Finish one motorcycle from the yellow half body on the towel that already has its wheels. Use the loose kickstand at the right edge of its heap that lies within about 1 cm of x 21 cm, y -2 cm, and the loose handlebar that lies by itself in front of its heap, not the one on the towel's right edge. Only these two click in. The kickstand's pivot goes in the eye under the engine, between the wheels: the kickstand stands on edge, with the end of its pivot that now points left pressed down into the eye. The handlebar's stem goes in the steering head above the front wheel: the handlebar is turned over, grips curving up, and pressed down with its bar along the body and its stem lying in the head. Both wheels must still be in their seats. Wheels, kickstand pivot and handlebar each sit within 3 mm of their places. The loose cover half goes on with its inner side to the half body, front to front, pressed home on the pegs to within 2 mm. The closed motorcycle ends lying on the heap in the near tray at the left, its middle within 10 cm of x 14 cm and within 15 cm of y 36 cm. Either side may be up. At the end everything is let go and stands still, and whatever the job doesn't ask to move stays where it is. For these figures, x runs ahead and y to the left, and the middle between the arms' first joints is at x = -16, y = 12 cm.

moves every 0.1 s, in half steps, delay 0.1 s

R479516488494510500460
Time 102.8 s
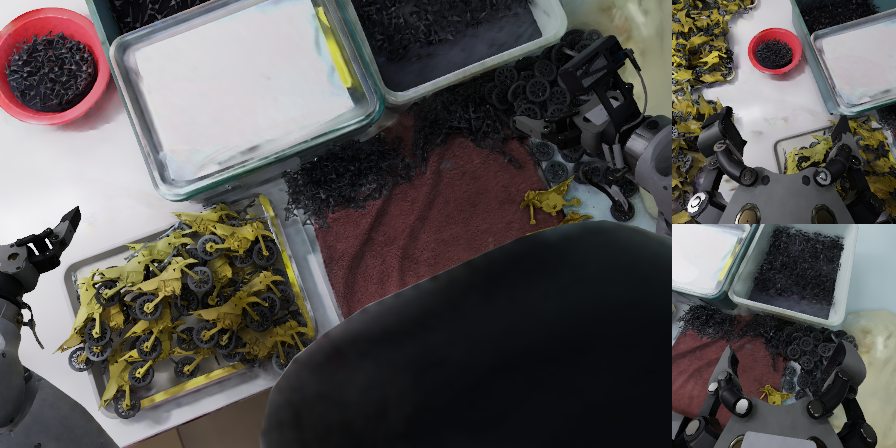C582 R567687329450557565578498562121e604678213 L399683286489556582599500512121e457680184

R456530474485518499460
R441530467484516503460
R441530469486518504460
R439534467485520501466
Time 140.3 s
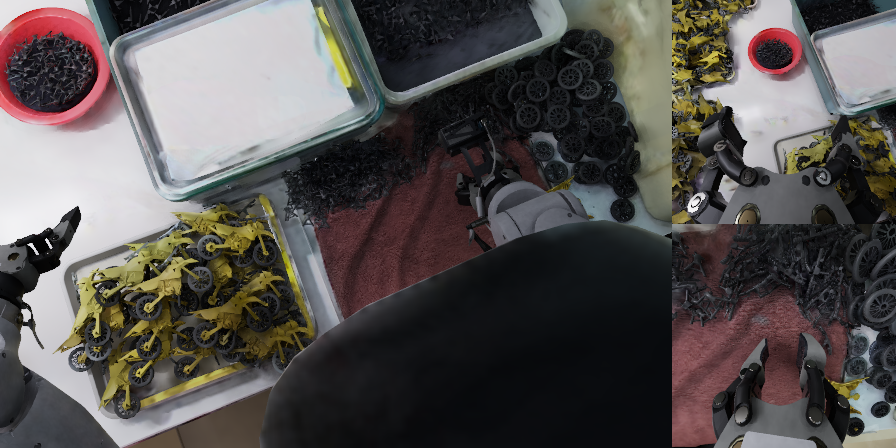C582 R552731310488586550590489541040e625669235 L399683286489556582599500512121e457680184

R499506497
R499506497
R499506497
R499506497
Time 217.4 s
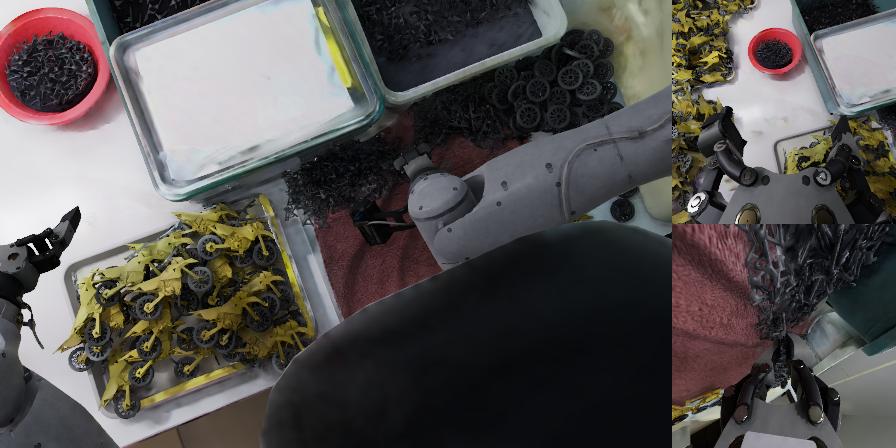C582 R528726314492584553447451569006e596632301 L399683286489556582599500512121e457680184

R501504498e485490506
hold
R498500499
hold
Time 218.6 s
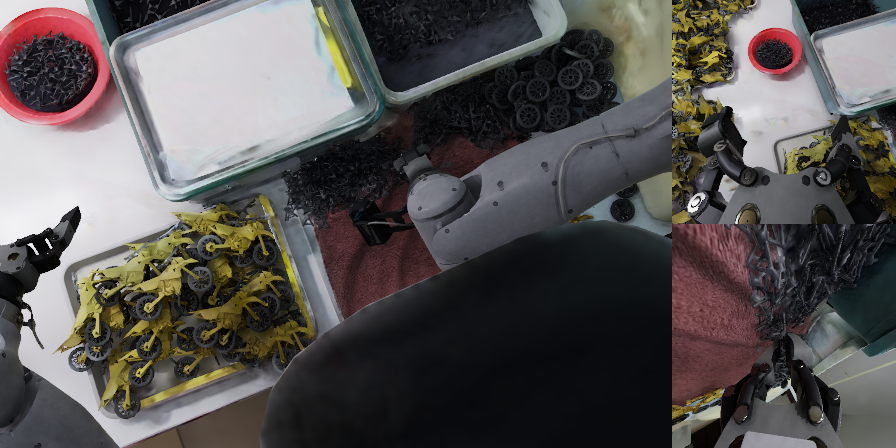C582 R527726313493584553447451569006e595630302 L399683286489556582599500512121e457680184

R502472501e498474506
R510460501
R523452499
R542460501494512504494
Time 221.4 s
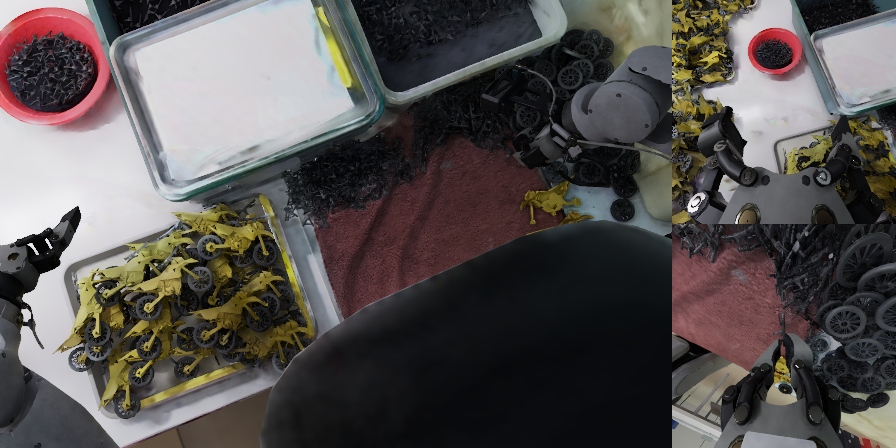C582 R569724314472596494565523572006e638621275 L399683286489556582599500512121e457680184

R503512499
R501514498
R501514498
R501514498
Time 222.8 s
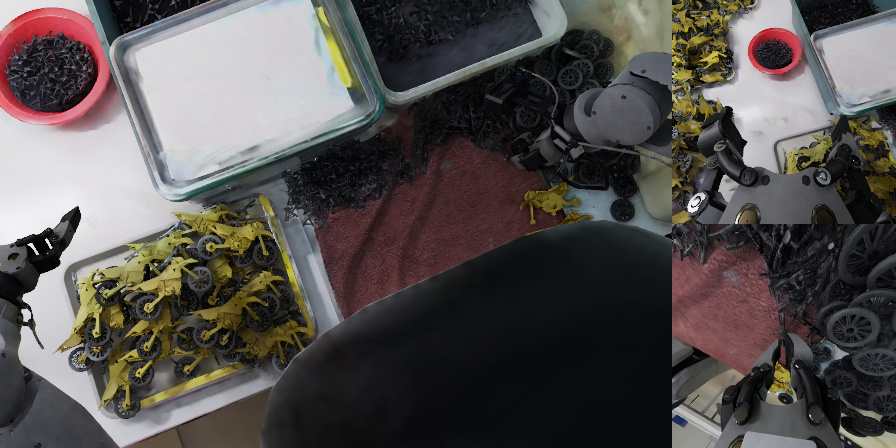C582 R569729314466594492566529569006e637622276 L399683286489556582599500512121e457680184

R503506499
R504506499
R502504501500500500514
R501502498500500500512
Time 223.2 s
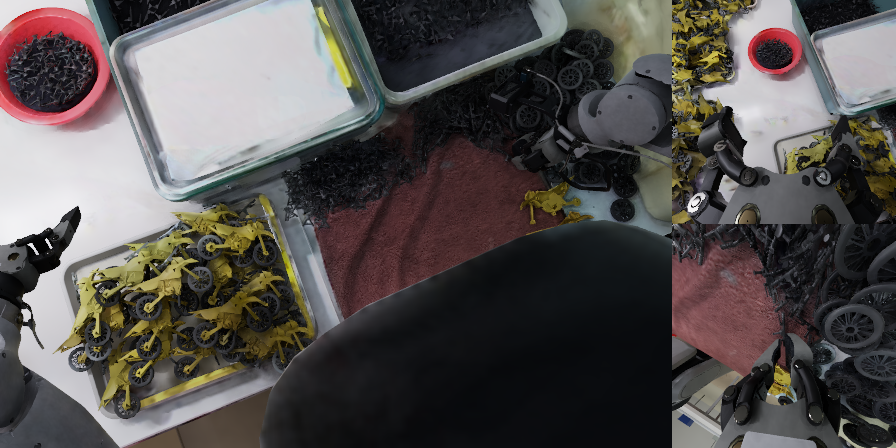C582 R570730314464593492567532568007e637622276 L399683286489556582599500512121e457680184

R498500499500500500510
hold
hold
hold
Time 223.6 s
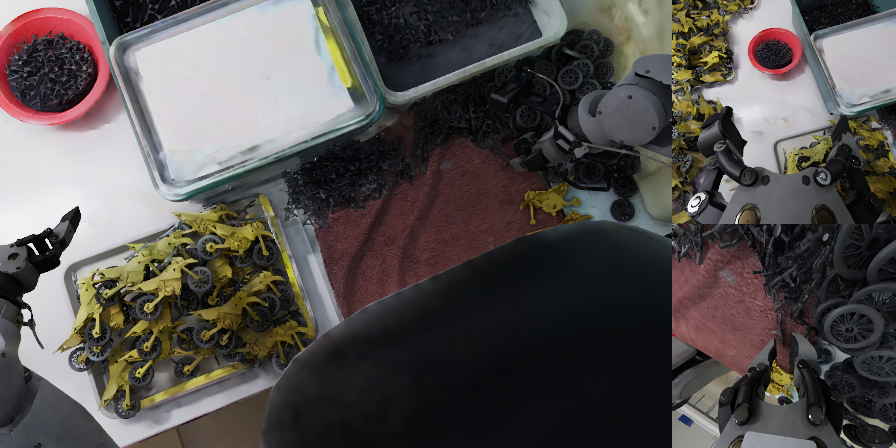C582 R570731314464593492567531568017e637622276 L399683286489556582599500512121e457680184

hold
R506482500
R514464503
R518450508
R518448510
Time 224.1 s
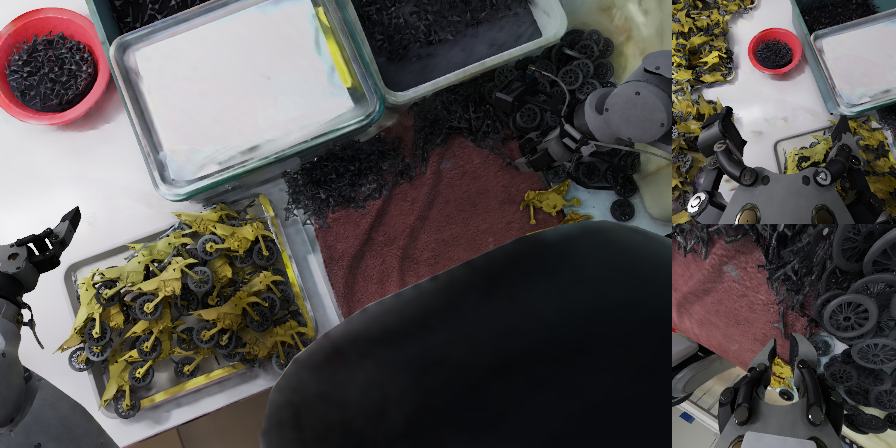C582 R572725313465593491566532568017e639621274 L399683286489556582599500512121e457680184

R510468508
R504486508
R501496503
hold
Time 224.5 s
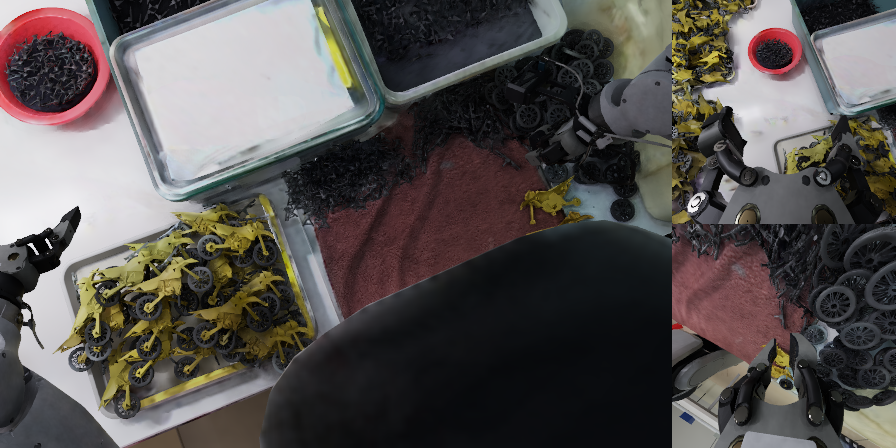C582 R573721314464593492567532568017e640619271 L399683286489556582599500512121e457680184

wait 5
Re495490509
Re489474520
R499498504e481456532
R497494508e474440540
R501494511e466428545
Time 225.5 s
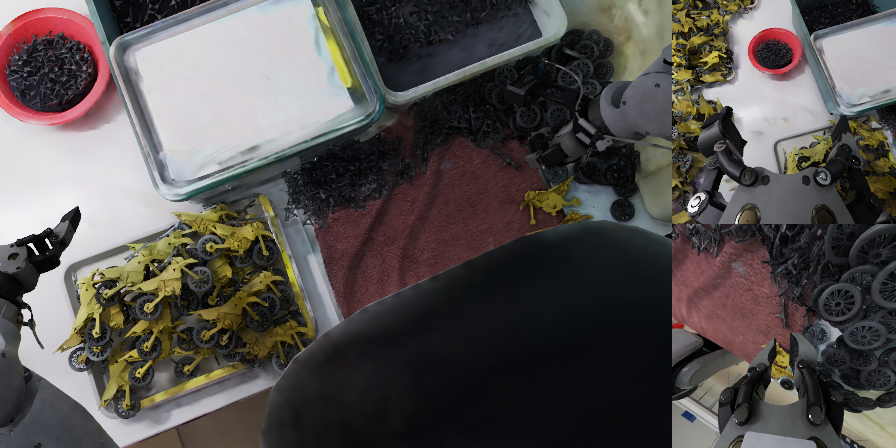C582 R572722313464593490566533567017e638614275 L399683286489556582599500512121e457680184

R507492511e458420549
R514492513e452420547
R519494513e450428542
R518496510e450440536
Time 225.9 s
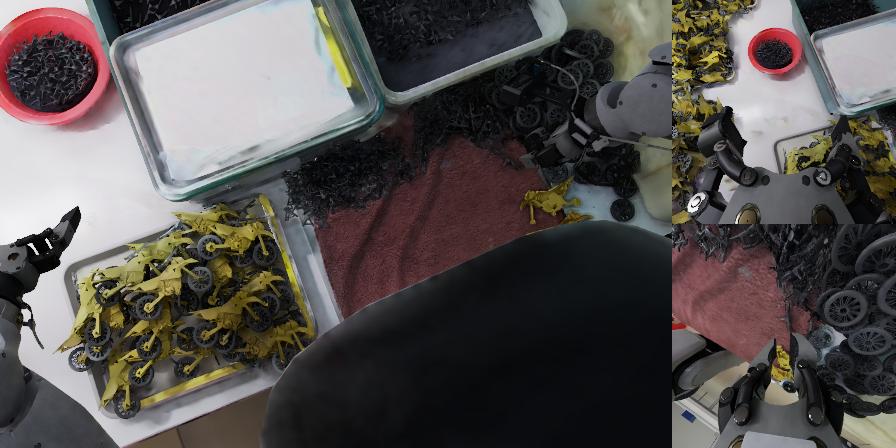C582 R571722313462592491565534568017e631604283 L399683286489556582599500512121e457680184

R518496510e449446533
R520494511e445448530
R521494512502502494500e442450529
R515496511e437454529
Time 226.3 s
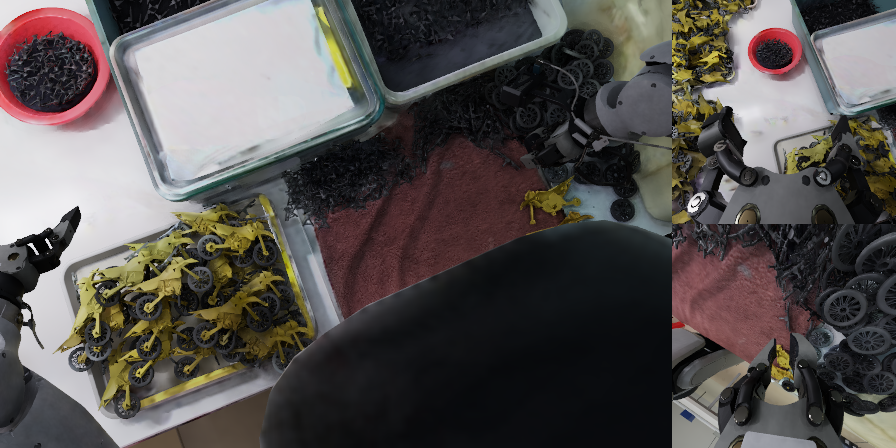C582 R571722313463593490565533568017e623596288 L399683286489556582599500512121e457680184

R511496510
R508498507
R502498507
R501498504
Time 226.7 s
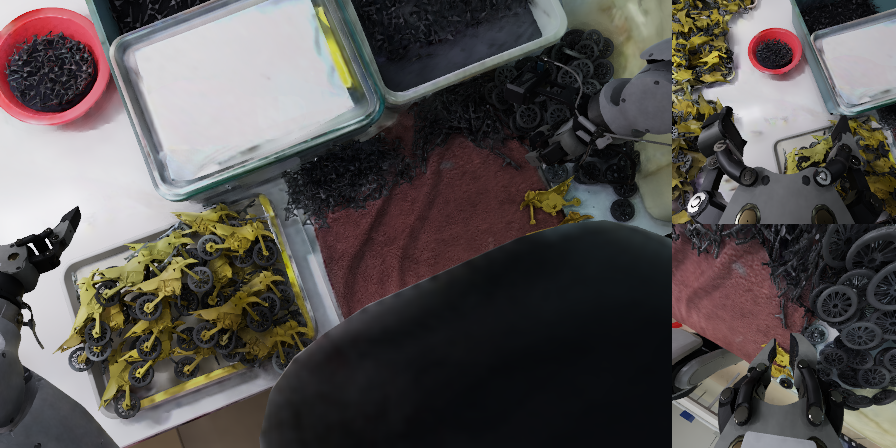C582 R573721314465593491566532568017e618593291 L399683286489556582599500512121e457680184

hold
hold
hold
hold
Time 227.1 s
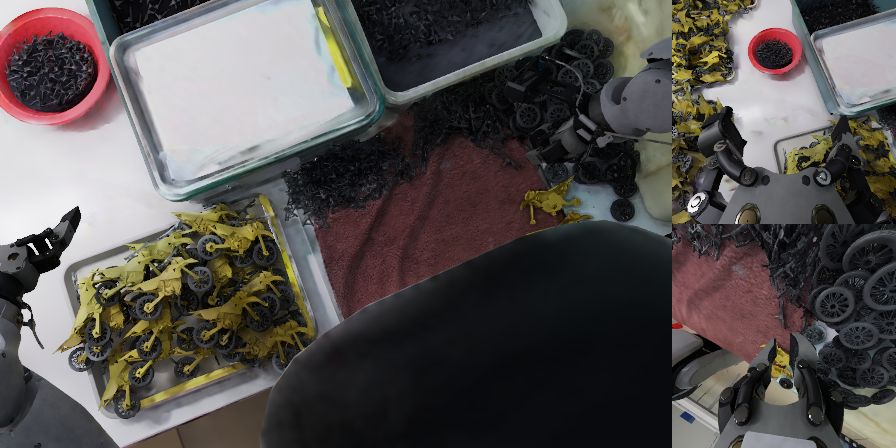C582 R573721314465593491566532568017e616591291 L399683286489556582599500512121e457680184

hold
hold
R470500496510508495527
R441498495520514490527
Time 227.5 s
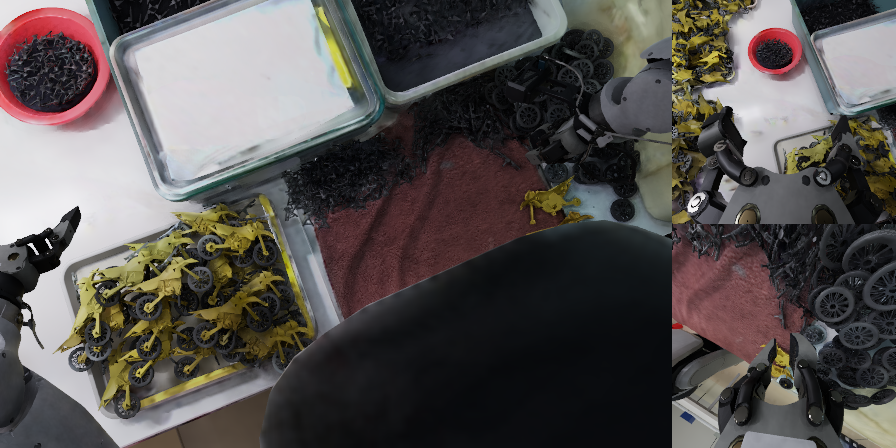C582 R573722315467594496570527566026e615591292 L399683286489556582599500512121e457680184

R430492483517510493518
R432494483517510493500
R427498484520514490500
R431496479517510493500
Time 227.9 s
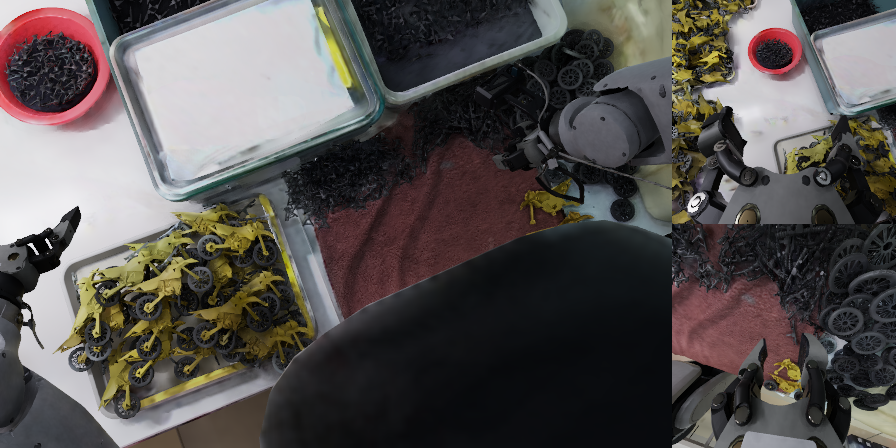C582 R559721315475596514579512561044e610591294 L399683286489556582599500512121e457680184

R432496477517510493500
R430498483520514490500
R431500479515508492500
R432504477515508494500
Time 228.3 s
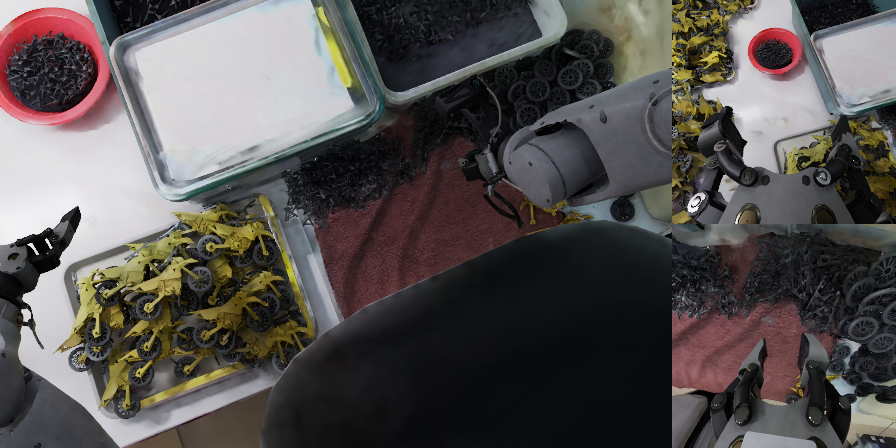C582 R547720313483594530584498554044e602596299 L399683286489556582599500512121e457680184

R436504483515510492500
R436506478513508494500
R458504486507504498500e442514516
R472514488503500499500e439498511
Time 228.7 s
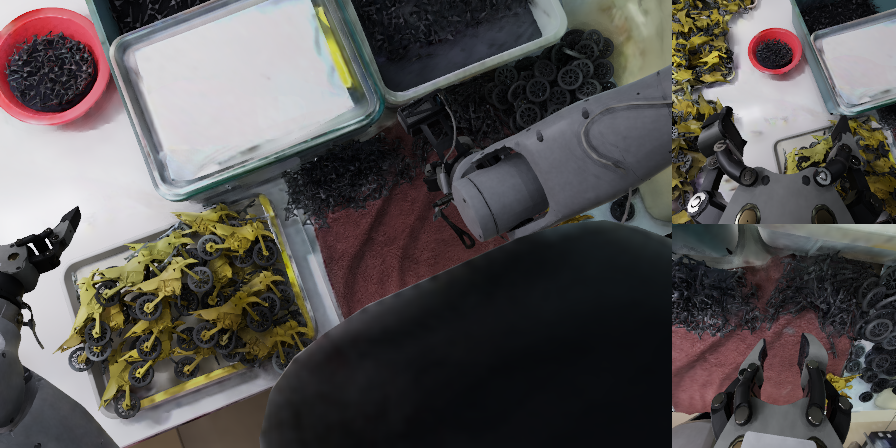C582 R537721310489591539588491547044e593604304 L399683286489556582599500512121e457680184

R479514499
R478516497503500499500
R484512497
R489512496e451488502
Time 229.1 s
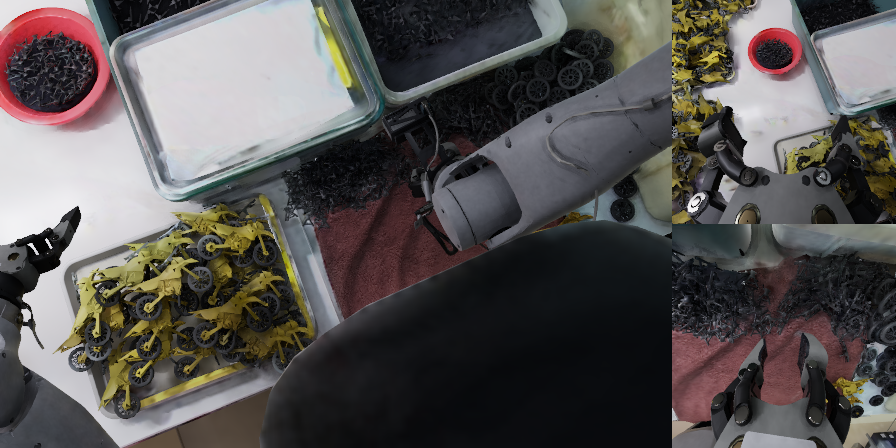C582 R533724310490591541588489547044e584605305 L399683286489556582599500512121e457680184

R490510499e443480500
R492506506
R493508502
R492510499
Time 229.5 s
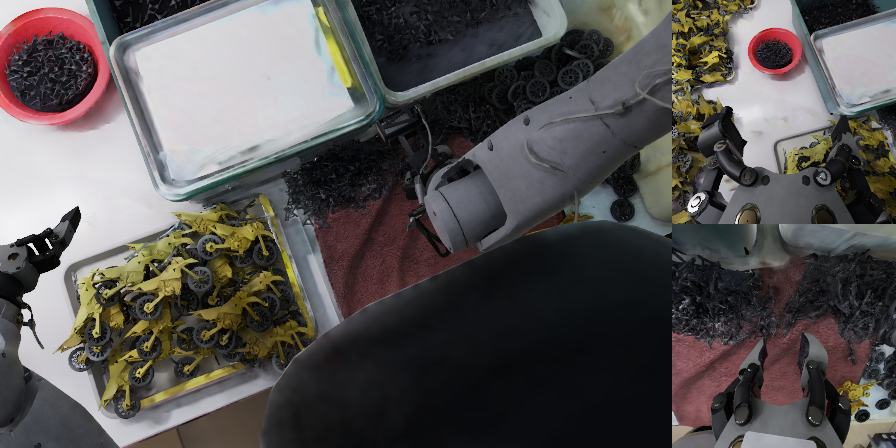C582 R532726310490591541588489547044e578603305 L399683286489556582599500512121e457680184

R491510497e463496498
R492506499e461488495
hold
hold
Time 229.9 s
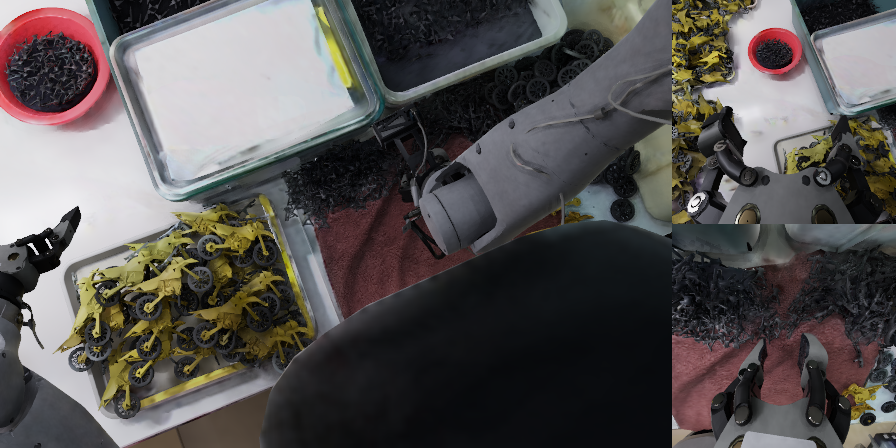C582 R531728309490591541588489547044e574603305 L399683286489556582599500512121e457680184

hold
hold
R499502502
R500506500
R501510498
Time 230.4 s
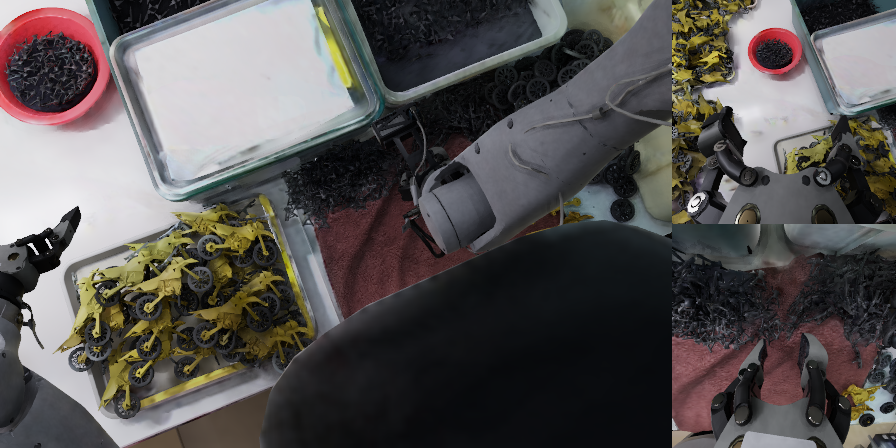C582 R531728310490591541588489546044e572603305 L399683286489556582599500512121e457680184

R501510498501500498500e478500497
R501508498e476498496
R500506500
R499506502
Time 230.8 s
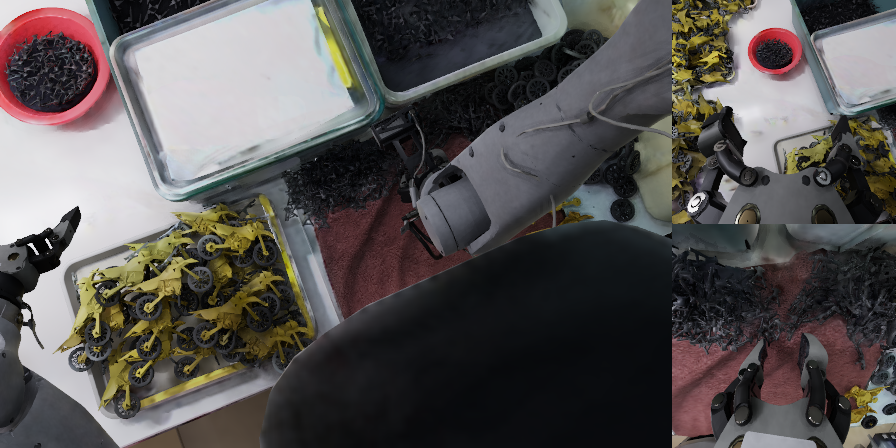C582 R531729309491591541588488546044e570604305 L399683286489556582599500512121e457680184

R500508500
R503506499
R504504499
R506502500
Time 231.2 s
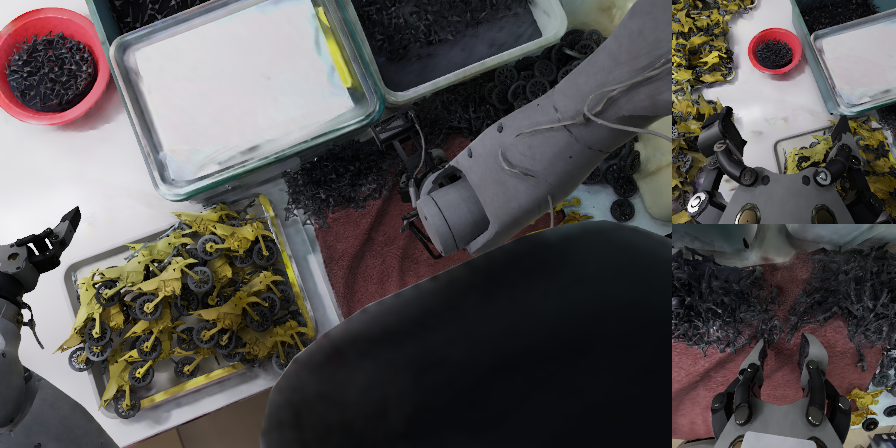C582 R531730310491591541588488547044e570604304 L399683286489556582599500512121e457680184

R506502500e492494497
R509502499e492494497
R509502499
R511502498
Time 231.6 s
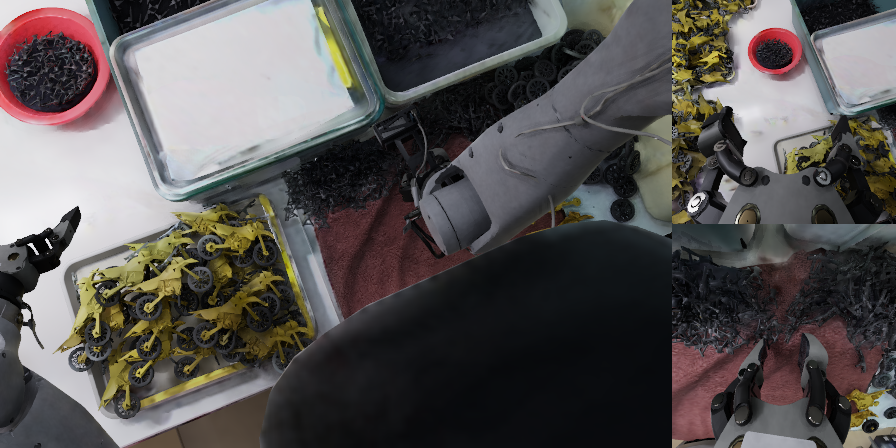C582 R531730310490590542588488546045e569603304 L399683286489556582599500512121e457680184

R511502498
R509502499
R506502500
R504500499
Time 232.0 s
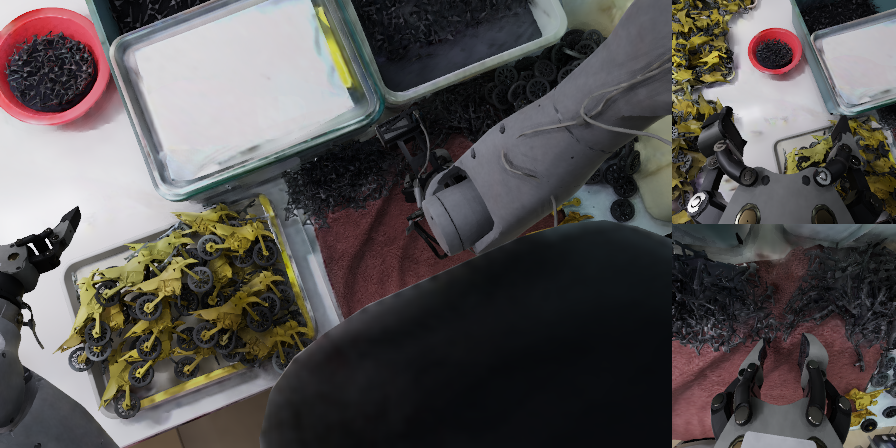C582 R533730310490591541588488547045e569603304 L399683286489556582599500512121e457680184

R504500499
R504500499
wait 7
R498492499
R498484499
R491474501500504500467
R485468499501508503467
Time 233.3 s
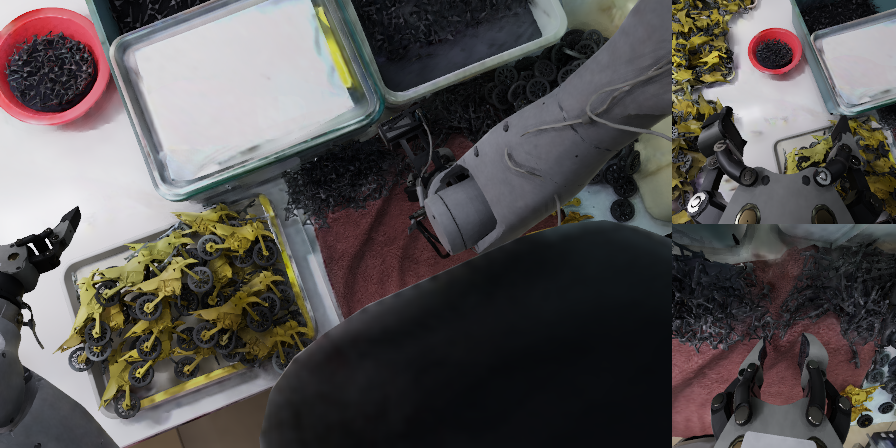C582 R534728310493591541588487545034e570602304 L399683286489556582599500512121e457680184

R473478497505520504478
R472492495507532504495
R467502491507536504500
R470502490507536504500e455526495
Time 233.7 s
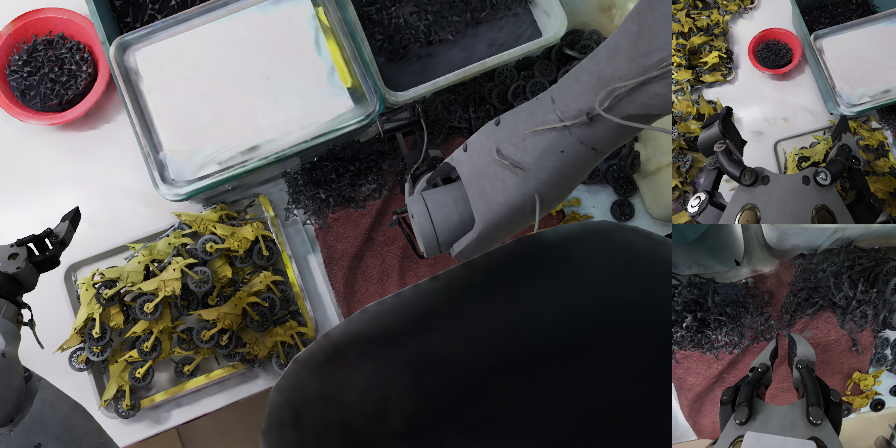C582 R530725310501588547596486525013e568604304 L399683286489556582599500512121e457680184

R468502489507536504500e444520491
R464500494509534503500
R465502492509534503500
R467502491509534505500
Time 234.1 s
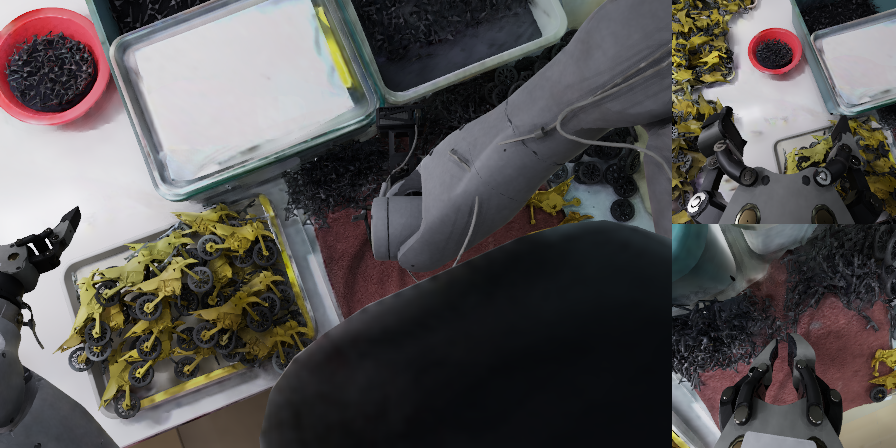C582 R526725309513586550599487497013e561609303 L399683286489556582599500512121e457680184

R475502494505520504500
R480506497503516503500
R483508501506520502500
R483506501504514501500
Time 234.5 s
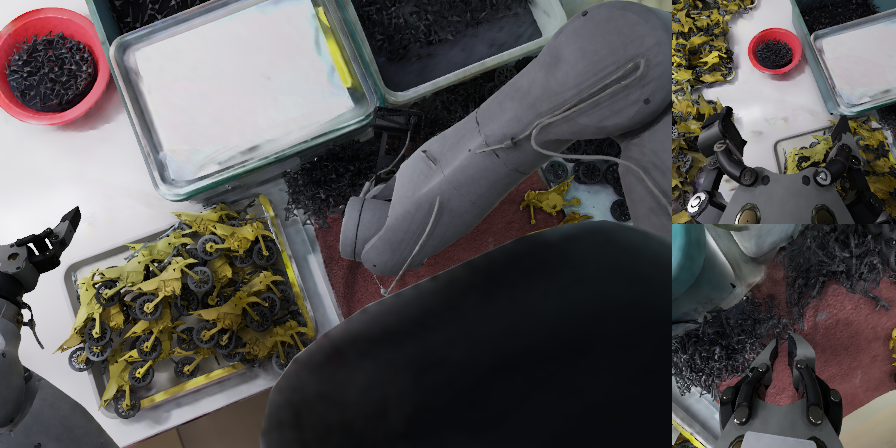C582 R524726308519584550598488483013e557612302 L399683286489556582599500512121e457680184

R487506500
R494508504
R497508503e489496496
R499510504e489496496
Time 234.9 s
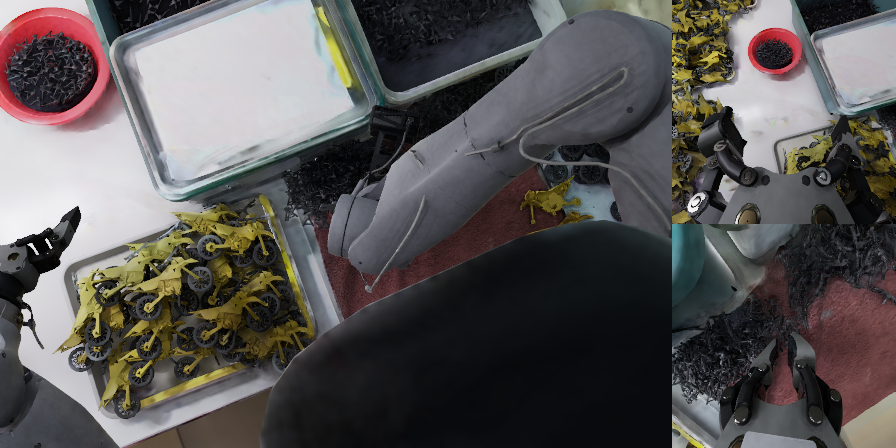C582 R523728308521584550597488478013e554614301 L399683286489556582599500512121e457680184

R497508508
R496506507
R496504501
R496502501
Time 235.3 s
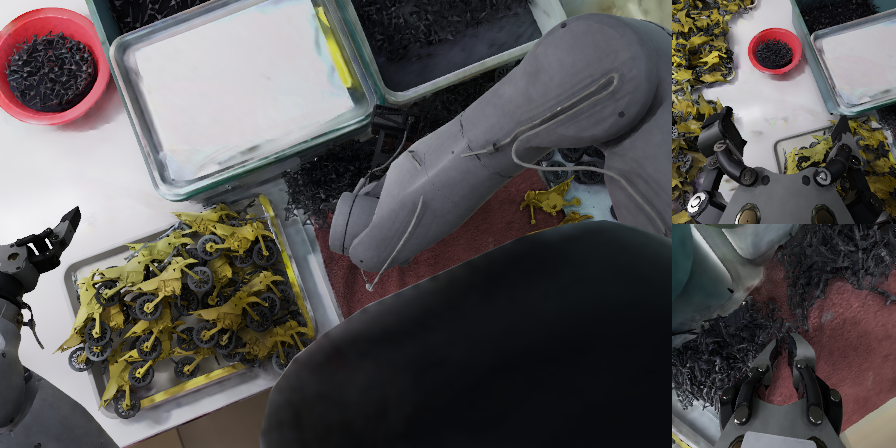C582 R523729309521584550597488479013e553614301 L399683286489556582599500512121e457680184

R496500499
R496500501
R496500501
R496500499
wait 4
R498500499
R497502501
R497502501499500502500
R496502501
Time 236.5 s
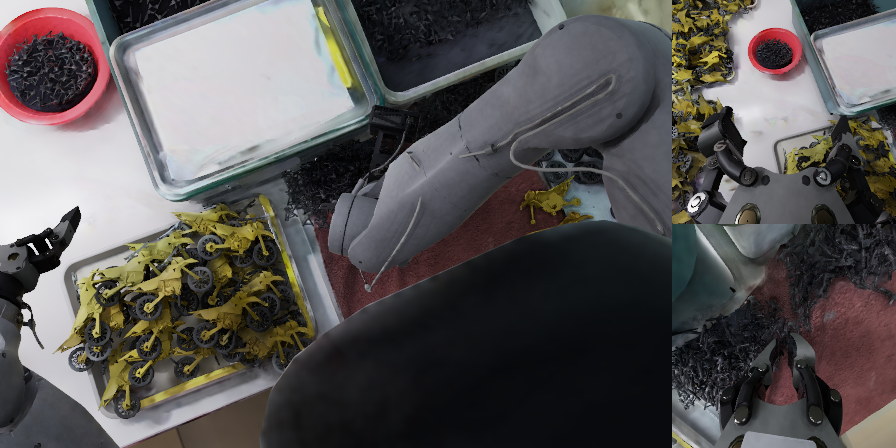C582 R522729309520584550597489479013e553615301 L399683286489556582599500512121e457680184

R500502500
R502504501
R503504503
R503506505
R503504503
